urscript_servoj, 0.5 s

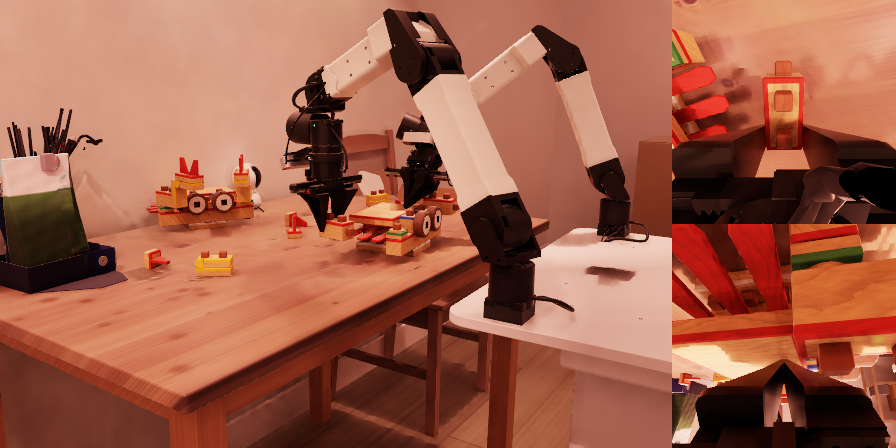R joints 23 111 73 -29 -40 -57, 351 -39 91, 2 71 -70, -100 4 2, 0. L joints -16 122 100 -68 1 -5, 394 183 81, -1 -1 -100, 19 98 -1, 31. Camera -296 1139 334, 56 -80 -21, -82 -58 0
servoj([0.3983, 1.9440, 1.2801, -0.5073, -0.6937, -0.9924]) # right
rq_move(255) # right
servoj([-0.2867, 2.1225, 1.7468, -1.1821, 0.0130, -0.0951]) # left
rq_move(165) # left

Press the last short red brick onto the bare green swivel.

servoj([0.4008, 1.9543, 1.2665, -0.5184, -0.6494, -0.9980]) # right
servoj([-0.4385, 1.9980, 1.6420, -1.1883, 0.0060, -0.4077]) # left
rq_move(202) # left
